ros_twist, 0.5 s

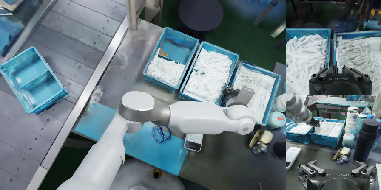R 308 -328 174, 80 25 -55, 29 -96 -2, 102. L 652 -98 71, 71 0 -71, 1 -100 1, 12. Camera 207 144 990, 24 11 -97, 44 -90 0

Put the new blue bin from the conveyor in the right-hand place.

right_twist: {linear: {x: 0.000, y: 0.000, z: 0.000}, angular: {x: 0.00, y: 0.00, z: 0.00}}
right_gripper: {position: 0.102}
left_twist: {linear: {x: -0.025, y: 0.001, z: 0.118}, angular: {x: 0.00, y: 0.00, z: 0.00}}
left_gripper: {position: 0.012}
